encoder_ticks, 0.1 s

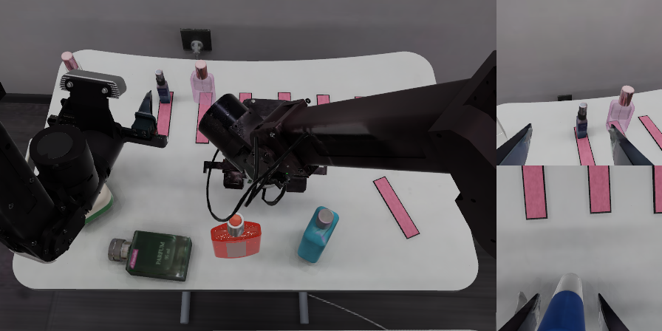R joints 49 117 68 -26 19 50, 308 -37 52, 37 -3 -93, -7 -100 1, 48. L joints -22 117 23 87 -10 -1, 398 171 136, 96 -21 -17, -21 -98 1, 65. Camera -5 -5 691, 45 -1 -89, 0 -100 1
2609,3384,2825,1748,2266,2614,48,1798,3381,2306,3039,1931,2038,65

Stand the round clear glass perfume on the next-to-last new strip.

2603,3395,2828,1761,2261,2607,49,1798,3381,2306,3039,1931,2038,65
